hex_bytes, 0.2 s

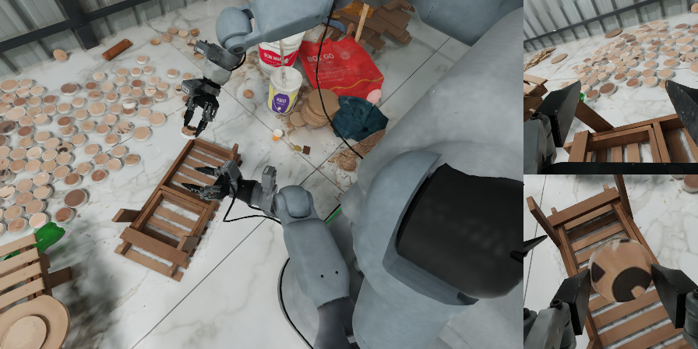R -134 616 460, -39 74 -54, -75 9 66, 49. L -119 641 317, -94 17 29, 33 34 88, 70. Camera 933, 11 88 46, 99 -13 0

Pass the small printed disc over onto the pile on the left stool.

8747F78E082E83B7E1A1B8889088287BE8068314FF
